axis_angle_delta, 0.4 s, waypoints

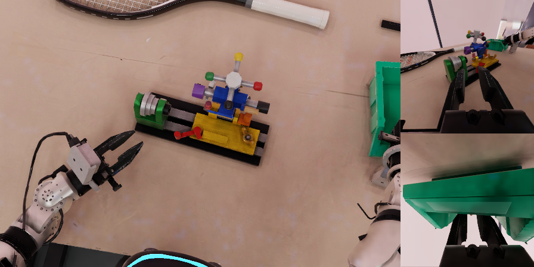R 433 -335 45, 86 -11 -50, 12 99 -1, 15. L 281 145 93, 77 -64 3, -64 -77 1, 23. Camera 81 -19 936, 27 6 -96, 22 -98 0

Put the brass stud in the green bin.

right position: -0.2 0.0 -0.3; rotation: 0.68 0.39 -0.63 0.6; gripper: 0.0
left position: 0.0 0.0 0.0; gripper: 2.3
